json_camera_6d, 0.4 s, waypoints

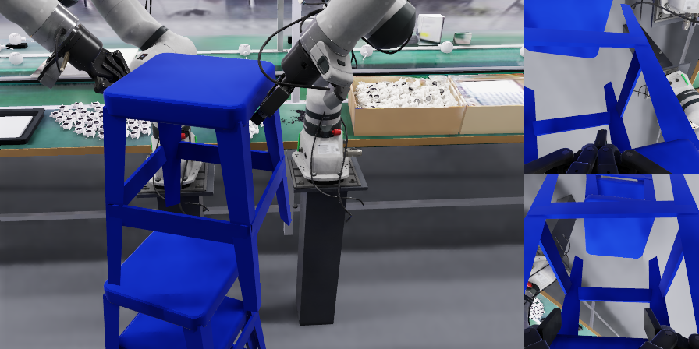R -4 -125 1036, -59 57 57, -28 51 -81, 89. L -272 -175 1098, 65 55 53, 7 -74 67, 0. Camera 891, 0 -84 -54
{"right": {"position": [-0.004, -0.125, 1.036], "rotation": [0.756, 0.638, 0.143, -0.280, 0.514, -0.810], "gripper": 0.089}, "left": {"position": [-0.272, -0.175, 1.098], "rotation": [-0.760, 0.396, 0.516, 0.074, -0.736, 0.673], "gripper": 0.000}}

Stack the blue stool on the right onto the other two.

{"right": {"position": [-0.099, -0.148, 1.016], "rotation": [0.668, 0.739, 0.089, -0.405, 0.461, -0.790], "gripper": 0.089}, "left": {"position": [-0.312, -0.200, 1.082], "rotation": [-0.681, 0.422, 0.598, 0.158, -0.713, 0.683], "gripper": 0.000}}
